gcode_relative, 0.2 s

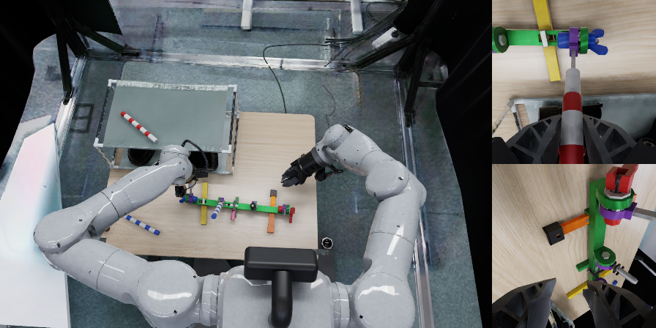R 422 -53 107, -29 65 -70, -85 15 50, 31. L 406 267 152, 27 -1 -96, 6 100 1, 16. Camera -23 53 1304, 38 2 -92, 5 -100 0

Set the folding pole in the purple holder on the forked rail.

T1 G91 G1 X0.0 Y0.0 Z0.0 A0.0 B0.0 C0.0 S31.8
T2 G91 G1 X-1.4 Y0.0 Z-2.4 A0.0 B0.0 C0.0 S0.0
